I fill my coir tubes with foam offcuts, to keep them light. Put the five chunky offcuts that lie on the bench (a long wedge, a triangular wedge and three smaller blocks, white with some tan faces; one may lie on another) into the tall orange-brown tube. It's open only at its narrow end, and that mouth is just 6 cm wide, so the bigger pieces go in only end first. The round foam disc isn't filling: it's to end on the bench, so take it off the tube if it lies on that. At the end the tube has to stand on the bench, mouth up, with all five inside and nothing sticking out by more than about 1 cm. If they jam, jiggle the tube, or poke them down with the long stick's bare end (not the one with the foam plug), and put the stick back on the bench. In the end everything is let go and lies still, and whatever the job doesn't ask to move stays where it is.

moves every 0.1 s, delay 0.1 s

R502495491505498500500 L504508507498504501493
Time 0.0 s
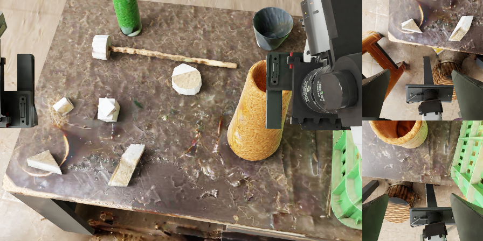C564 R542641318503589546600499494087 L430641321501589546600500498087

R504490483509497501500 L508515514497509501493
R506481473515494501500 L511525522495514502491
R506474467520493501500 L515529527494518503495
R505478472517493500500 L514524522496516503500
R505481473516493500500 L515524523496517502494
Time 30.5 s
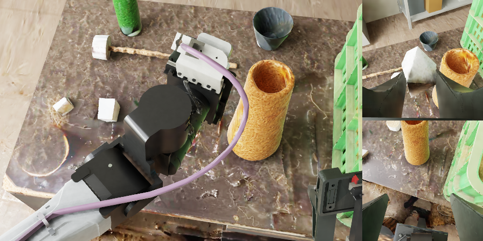C564 R548625289488551585599500514087 L511634339543510590590506456038

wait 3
L514502503498500499490
L527502505497500497490
L539507509496500496490
L542517512494499497490
L531517512494497498490
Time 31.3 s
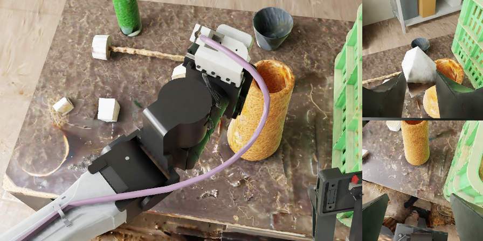C564 R548625289488551585599500514087 L520631340546508588588503453038

L531514512495497498490
L533512513496496498490
L527515511497497499490
L521521509497497501490
L516520509497497501490
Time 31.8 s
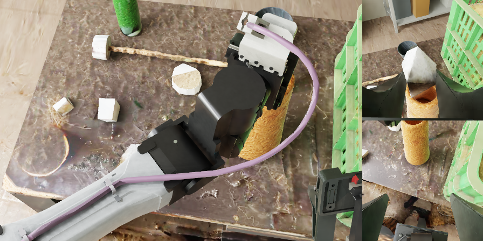C564 R548625289488551585599500514087 L533633343547509588588499453038

L514517508498497500490
L512519506498497500490
L507521505497497501490
L504522505497498502490
L503523505498498501490
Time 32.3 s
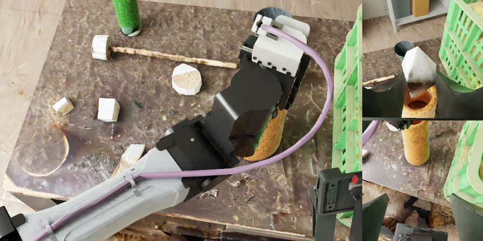C564 R548625289488551585599500514087 L537635344546509588589498454038

L502525505498498501490
L500534504497498504490
L499543503495498507490
L498546503495498508490
L497543504496498508490
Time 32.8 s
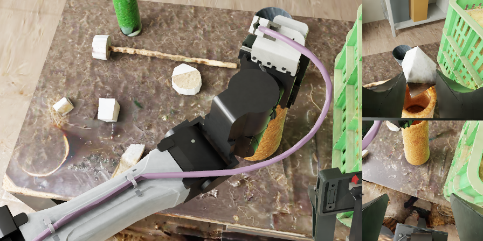C564 R548625289488551585599500514087 L538634344546505588589496454038

L496542504497498509490
L494542504497498510490
L492542505498498511490
L493538505498498510490
L494534504497498508490
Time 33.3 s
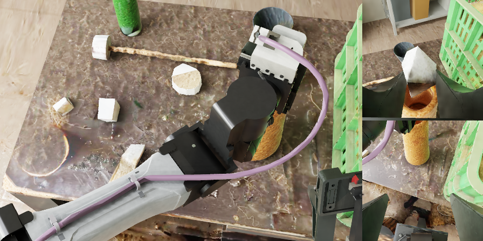C564 R548625289488551585599500514087 L537638344546506588589499454038

L495531504497498507490
L495530504497498507490
L495530504497498507490
L495530504496498506490
L496525503497498505490
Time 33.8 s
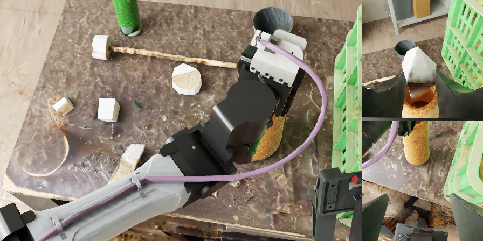C564 R548625289488551585599500514087 L537641344546507588589501454038

L498518503498498504490
L498510502
L499504502
hold
hold
